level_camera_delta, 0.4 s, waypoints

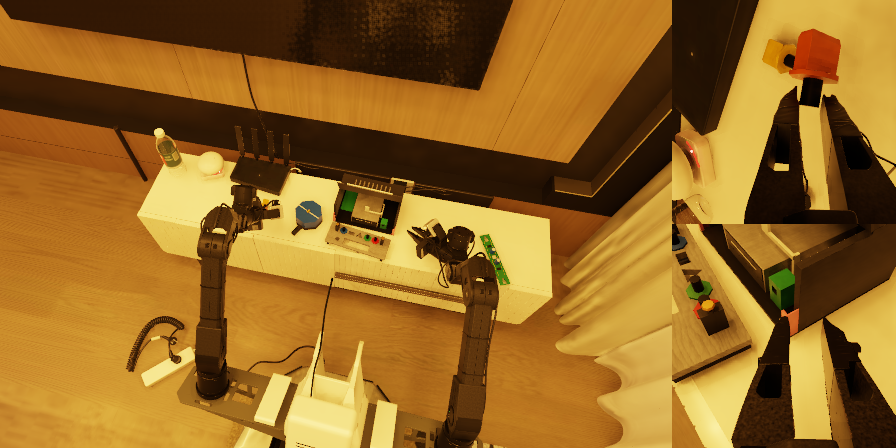R 257 1220 687, -61 32 73, 77 1 64, 15. L -243 1244 780, 19 75 63, 11 62 -78, 10. Camera 1320, 1 86 51, 100 -1 0

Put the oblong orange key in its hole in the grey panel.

R500500500500500500499 L602492454516534542490
